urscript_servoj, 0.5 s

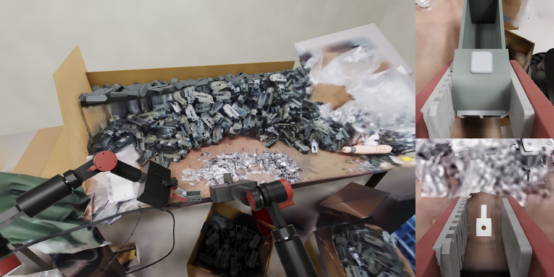R joints 125 -109 -103 -76 -13 69 6, 586 -74 16, 69 15 -71, 21 -98 0, 19. L joints -128 -76 141 -79 -73 59 50, 542 80 23, 6 -76 -64, -100 -8 1, 25. Torso joints 429. Base. Camera 103 0 626, 79 -1 -61, 0 -100 1
servoj([2.1769, -1.8977, -1.8047, -1.3183, -0.2241, 1.2113, 0.1112]) # right
rq_move(187) # right
servoj([-2.2267, -1.3344, 2.4543, -1.3728, -1.2696, 1.0302, 0.8714]) # left
rq_move(164) # left
set_torso([0.429])
set_base([0.000, 0.000, 0.0000])

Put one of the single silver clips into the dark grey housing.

servoj([2.1737, -1.8951, -1.8053, -1.3166, -0.2190, 1.2003, 0.1125]) # right
rq_move(255) # right
servoj([-2.2265, -1.3344, 2.4536, -1.3709, -1.2726, 1.0297, 0.8730]) # left
rq_move(188) # left
set_base([0.000, 0.000, 0.0005])
